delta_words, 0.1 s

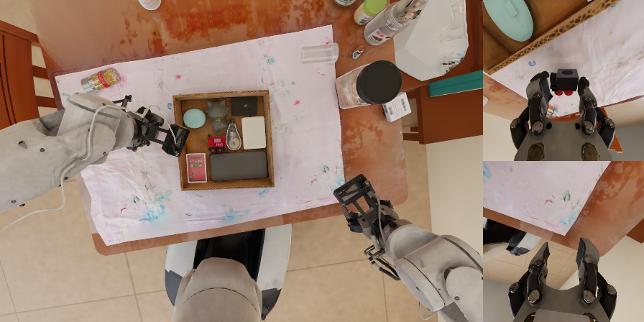R 285 592 -183, -10 98 14, 82 0 57, 53. L -242 647 -1, 4 100 -1, -37 0 -93, 52. Camera 706, 0 99 -13, 100 0 0

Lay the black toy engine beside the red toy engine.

R right 0 tipaway 0 close 1 L right 13 up 19 near 4 ccw 2 close 41
